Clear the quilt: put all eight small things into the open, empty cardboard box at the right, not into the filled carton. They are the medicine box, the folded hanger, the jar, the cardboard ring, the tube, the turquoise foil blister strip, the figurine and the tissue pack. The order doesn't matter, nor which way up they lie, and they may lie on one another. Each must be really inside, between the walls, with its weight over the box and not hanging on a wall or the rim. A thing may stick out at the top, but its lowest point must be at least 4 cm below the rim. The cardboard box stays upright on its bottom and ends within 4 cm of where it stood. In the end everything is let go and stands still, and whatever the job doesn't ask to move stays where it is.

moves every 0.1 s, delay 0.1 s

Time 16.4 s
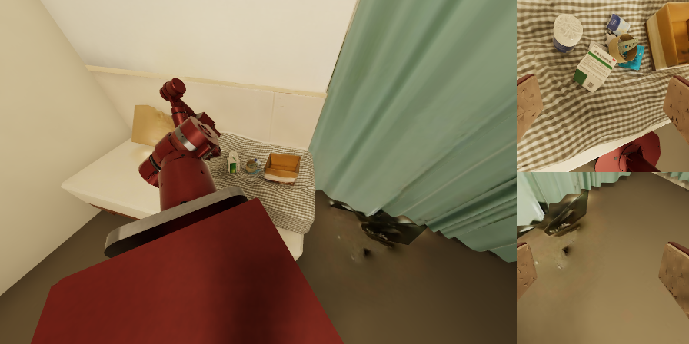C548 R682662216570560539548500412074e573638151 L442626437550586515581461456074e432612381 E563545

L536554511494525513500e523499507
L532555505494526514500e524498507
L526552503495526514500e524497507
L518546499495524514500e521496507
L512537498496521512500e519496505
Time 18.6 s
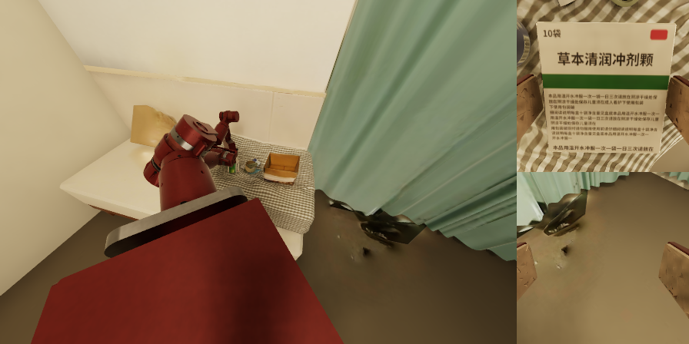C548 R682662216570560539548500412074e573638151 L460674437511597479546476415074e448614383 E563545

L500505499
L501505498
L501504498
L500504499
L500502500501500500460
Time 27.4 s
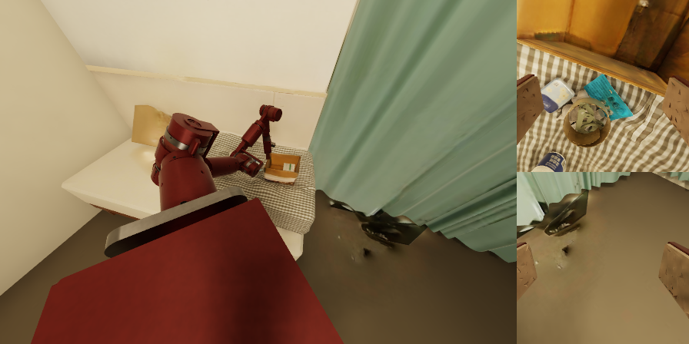C548 R682662216570560539548500412074e573638151 L518656435512599501507500400073e478615378 E563545

L416554536509476513500e454518494
L425542528508481511500e461513494
L467517511503493505500e483504498
L493503503
hold
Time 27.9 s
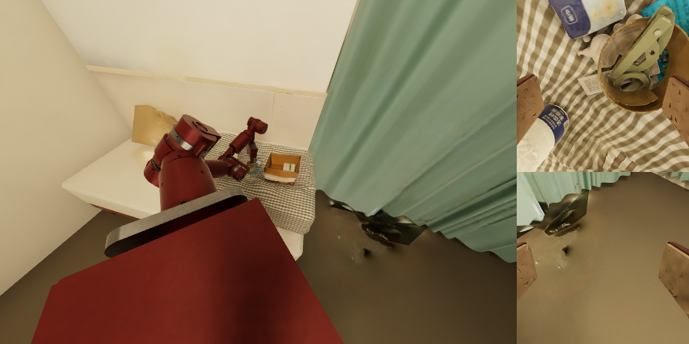C548 R682662216570560539548500412074e573638151 L490673446495599511533512406073e464621376 E563545

hold
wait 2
L501506502499500500460
L500512504498500500460
L500512505499500499470
L500512503500500499481
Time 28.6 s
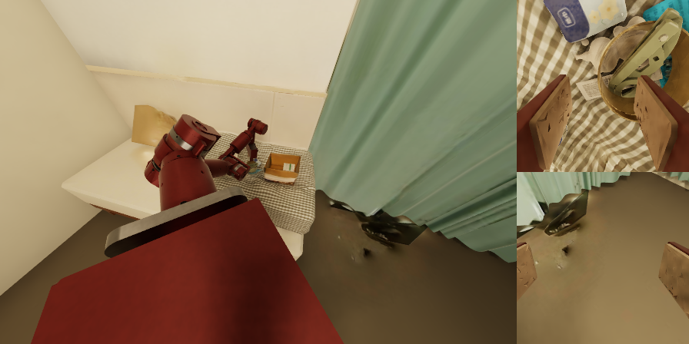C548 R682662216570560539548500412074e573638151 L490677447496599510533511406025e464620377 E563545

L500513501500500500493
L499514501
L499512501
L500508501
L500506501
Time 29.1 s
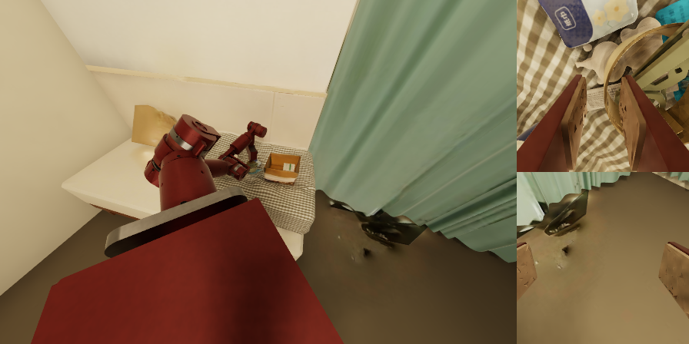C548 R682662216570560539548500412074e573638151 L490682449496599510533511406018e464620377 E563545

L500505500
L500503500
L500502500500500500482
L501501500500500500482
hold
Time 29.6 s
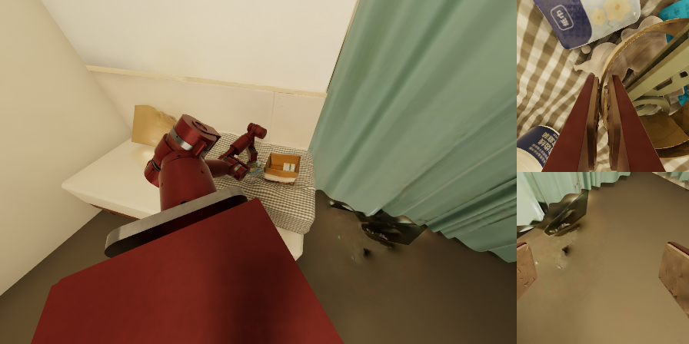C548 R682662216570560539548500412074e573638151 L490684449496599510533511406004e464620376 E563545

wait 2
L501497500
L502493500
L506492500
L510493501
L511491502
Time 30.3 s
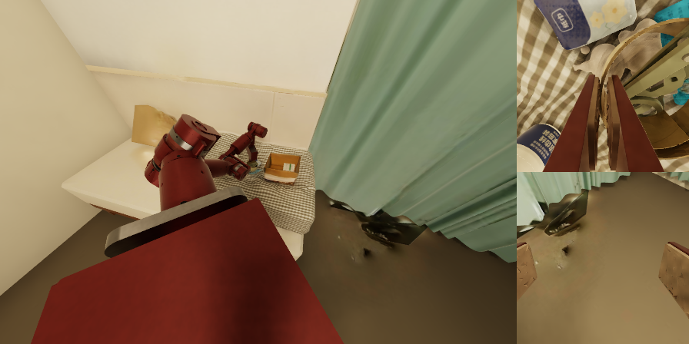C548 R682662216570560539548500412074e573638151 L491682449496599510533511406003e465620377 E563545

L510489501
L507492501
L503491500
L501487500
L501486501
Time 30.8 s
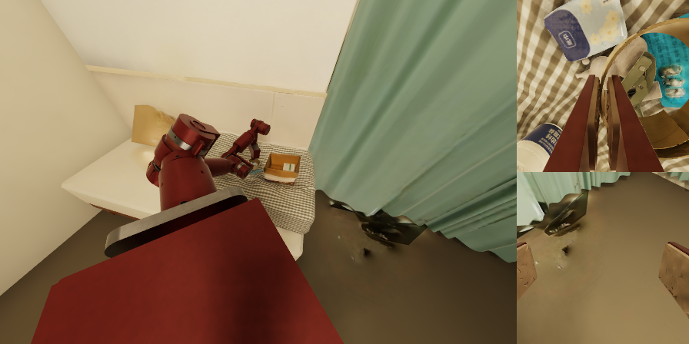C548 R682662216570560539548500412074e573638151 L495677448496599510533510406003e468618378 E563545

L501486501
L501490500
L501495500
hold
hold
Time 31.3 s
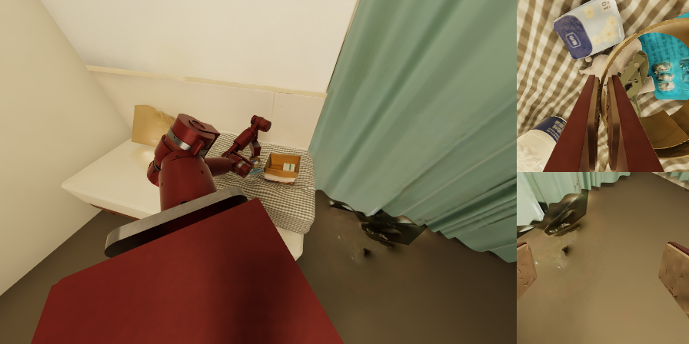C548 R682662216570560539548500412074e573638151 L495673449496599510533511406003e470616379 E563545

hold
L506490499e504496503
L518464497499501497497e514488508
L530435494498502494497e523479513
L533417489498502494497e528471517
L527413486499502494497e528468516
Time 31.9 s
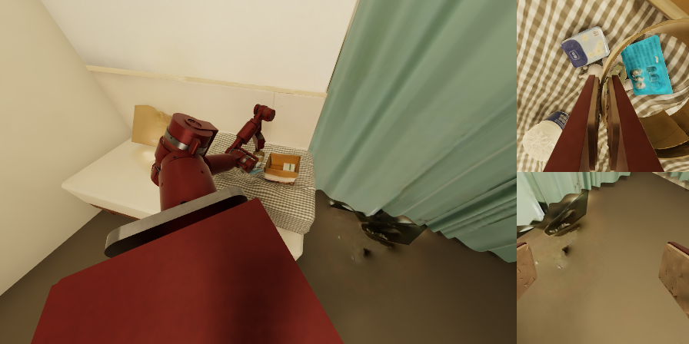C548 R682662216570560539548500412074e573638151 L504653446501600507532507405003e475611382 E563545

L517426485499502495497e523471513
L509452490500501497497e514480508
L504481496e506492503
L501497500
L500500500
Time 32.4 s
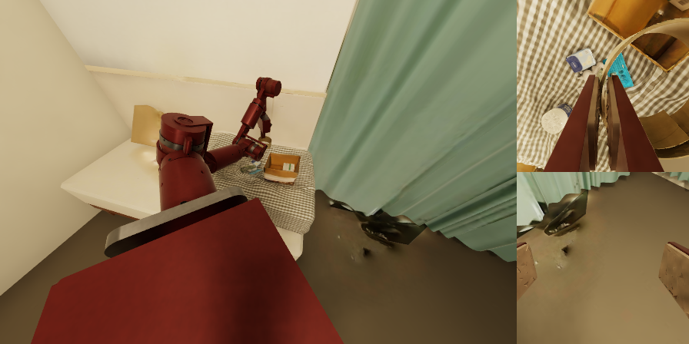C548 R682662216570560539548500412074e573638151 L511627441507599507530504405003e483603386 E563545

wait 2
L507511498500501499497e501506496
L524540493500502498497e502522485
L540572483500502497497e502537471
L542590472498502497497e499545463
L533584466497502497497e496539464
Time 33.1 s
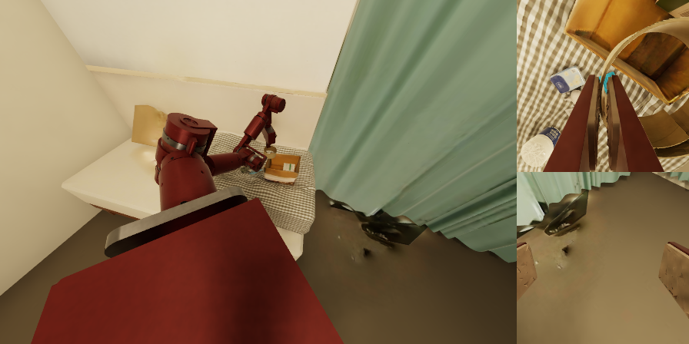C548 R682662216570560539548500412074e573638151 L524653435511599507528503404003e483612379 E563545

L520557473498501498497e495527473
L507524487e498511489
L501505497
hold
hold
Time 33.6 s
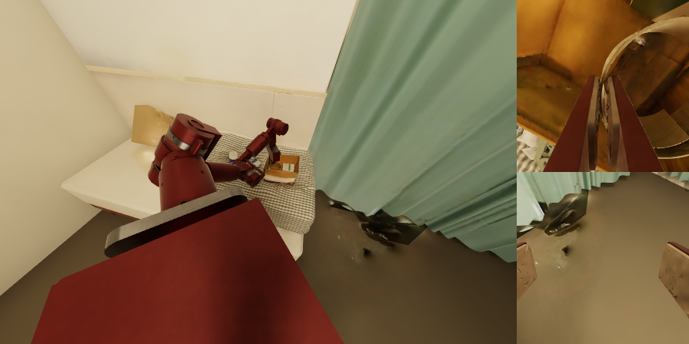C548 R682662216570560539548500412074e573638151 L529668428513599504527500404003e482621370 E563545

hold
L500506500
L500512500
L500514500
L500514500
L500514500
L500514500
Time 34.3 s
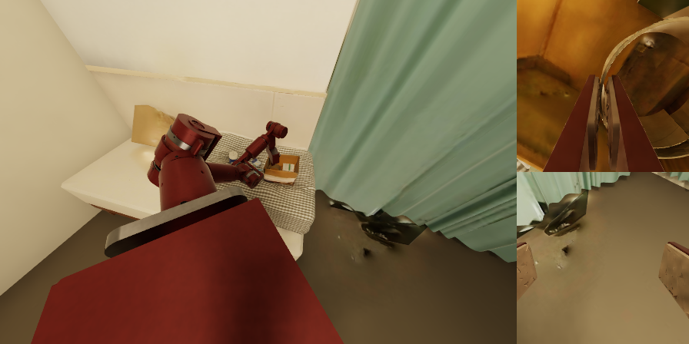C548 R682662216570560539548500412074e573638151 L529674429513599505528501404003e481622369 E563545

L500514500
L500513499
L500508499
L500506500
L500503500500500500517
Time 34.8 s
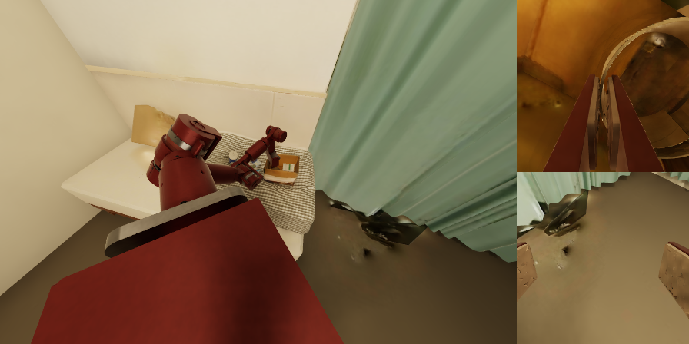C548 R682662216570560539548500412074e573638151 L529679429513599505528501404003e480623368 E563545

L500501500500500500517
L501500500500500500506
hold
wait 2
L500494500
L500488500
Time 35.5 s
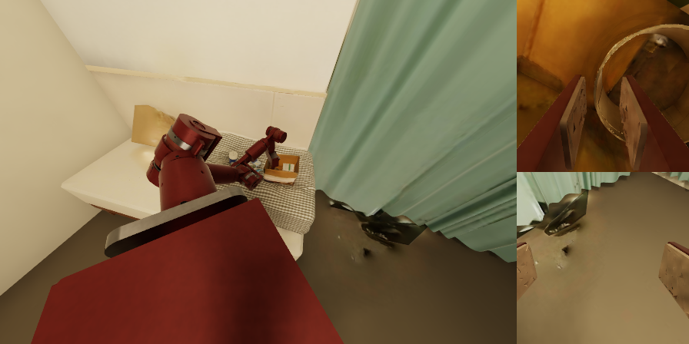C548 R682662216570560539548500412074e573638151 L529679428513599504528501404019e481623368 E563545

L500486500
L500486500
L501486500
L501486500
L500488500
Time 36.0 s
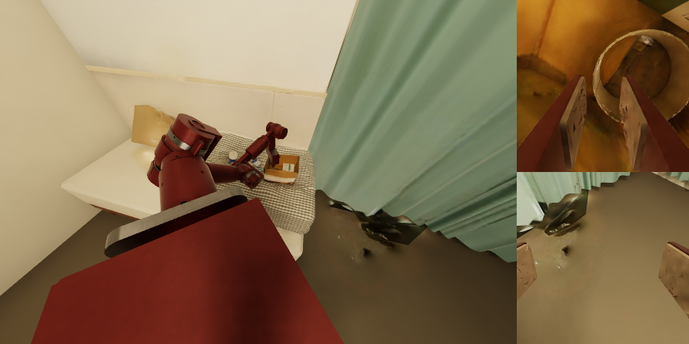C548 R682662216570560539548500412074e573638151 L529672428513599504528500404019e482622369 E563545

L500489500500500500540
L500488500500500500540
L501493501500500500529
L501499501500500500514
hold
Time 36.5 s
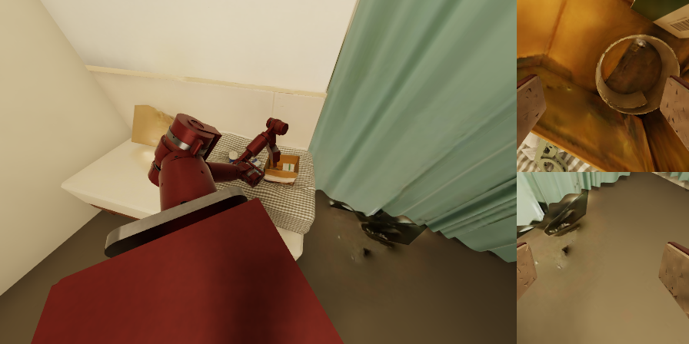C548 R682662216570560539548500412074e573638151 L529668428513599504528500404072e482621370 E563545

hold
hold
L492493502500503499500e495500502
L475479508502511499500e484500508
L463470512505516500500e477498511
L470476508504512500500e481499508
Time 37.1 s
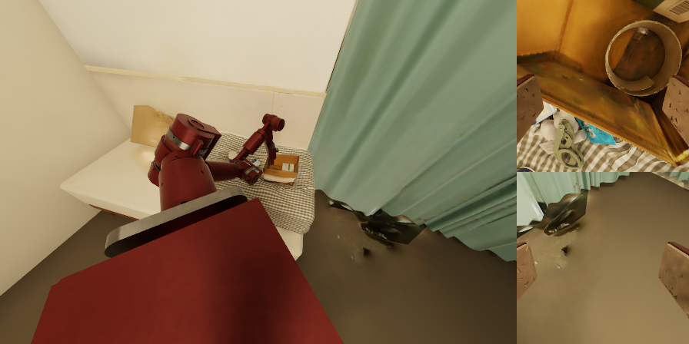C548 R682662216570560539548500412074e573638151 L523661430515599505516503401074e479621372 E563545

L486489503501505500500e491499504
L496498501
hold
hold
hold
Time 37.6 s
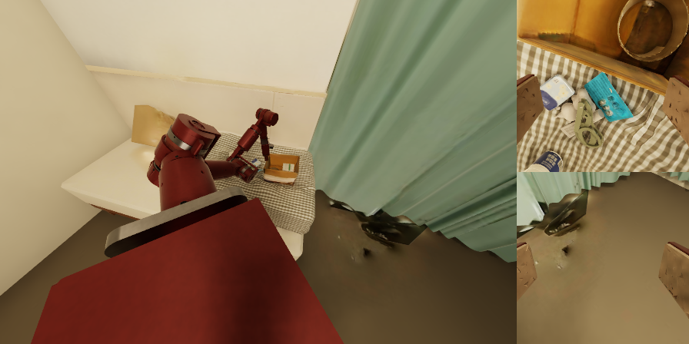C548 R682662216570560539548500412074e573638151 L517657432515599506509505401073e473620374 E563545

L494508502500501500500e494503498
L475526508500504500500e479509496
L453543513500506501500e463513494
L440549515501506501500e454512493
L440543514501506501500e457509493
L459526509501504502500e472504496
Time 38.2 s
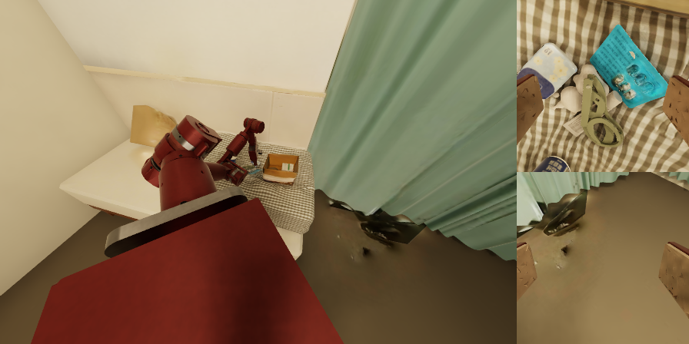C548 R682662216570560539548500412074e573638151 L494677438515599505497506400074e460625372 E563545

L482510504e488501498
L496502500
hold
hold
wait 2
L502506501500500500468
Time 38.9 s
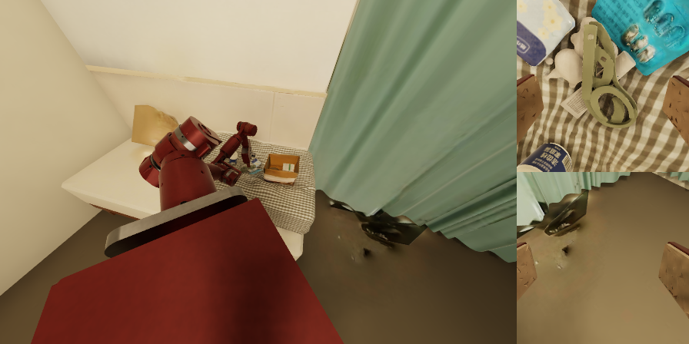C548 R682662216570560539548500412074e573638151 L489679439514599506497506400074e454625371 E563545

L503511502500500501468
L504513503500500501490
L504513503
L503509502
L503509501
